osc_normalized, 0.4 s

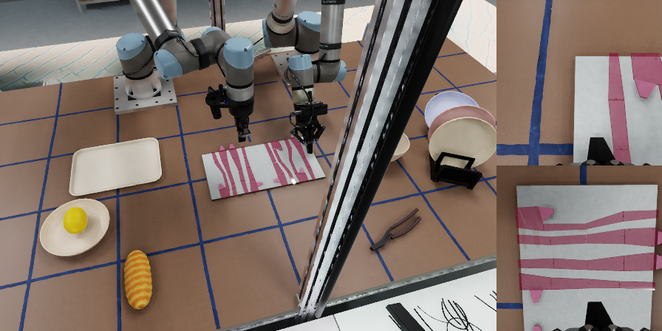R 548 -64 156, 1 0 -100, -100 1 -1, 0. L 542 184 32, 58 0 -82, 1 -100 1, 0. Camera 1324 -241 918, -65 16 -75, 25 97 0

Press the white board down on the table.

[0.003, -0.002, 0.001, 0.000, 0.000, 0.000, 1.00, -0.001, -0.001, -0.002, 0.000, 0.000, 0.000, 0.99]
